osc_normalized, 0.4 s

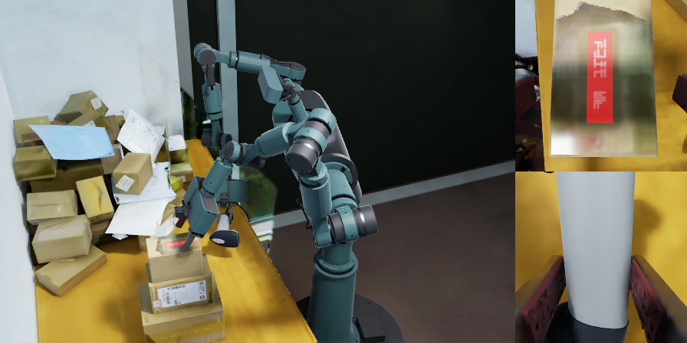R 434 -117 83, 10 44 -89, 98 -19 2, 35. L 572 264 356, 50 5 -87, 11 -99 1, 86. Base. Head 0 72. Camera 540 1434 1350, -12 -82 -56, -99 14 0

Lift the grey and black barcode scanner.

[-0.205, 0.794, 0.177, 0.007, 0.038, 0.199, 1.00, 0.000, 0.000, 0.000, 0.000, 0.000, 0.000, -1.00, 0.000, 0.000, 0.000, 0.000, 0.000]
